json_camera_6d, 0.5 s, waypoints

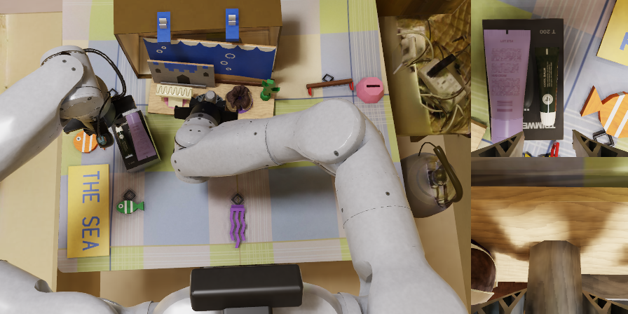R -58 -142 1128, 7 -55 83, -100 -9 2, 26. L -263 -67 994, 0 21 98, -93 36 -7, 26. Camera 1116, 0 -22 -98
{"right": {"position": [-0.058, -0.142, 1.128], "rotation": [-0.064, 0.827, 0.558, -0.996, -0.092, 0.023], "gripper": 0.026}, "left": {"position": [-0.263, -0.067, 0.994], "rotation": [0.372, 0.907, -0.199, -0.928, 0.364, -0.075], "gripper": 0.026}}

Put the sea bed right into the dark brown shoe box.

{"right": {"position": [-0.074, -0.206, 1.145], "rotation": [0.027, 0.833, 0.552, -0.999, 0.037, -0.007], "gripper": 0.000}, "left": {"position": [-0.263, -0.067, 0.994], "rotation": [0.372, 0.907, -0.199, -0.928, 0.365, -0.074], "gripper": 0.026}}
